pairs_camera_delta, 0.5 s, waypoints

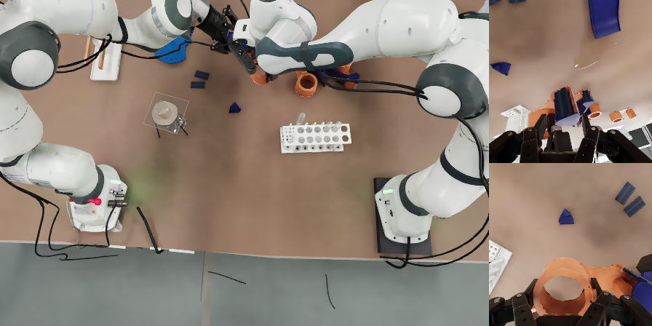R 58 -312 1110, 0 26 97, -56 -80 21, 78. L -19 -397 1085, 64 24 73, 31 -95 4, 55. Camera 1154, -1 -25 -97

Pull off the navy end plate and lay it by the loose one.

R: position x=-5 y=+4 z=+2 rotation rx=+0.2 ry=+0.2 rz=+0.0 grip=-39 | L: position x=+11 y=+5 z=+11 rotation rx=+0.0 ry=-0.2 rz=-0.1 grip=-1
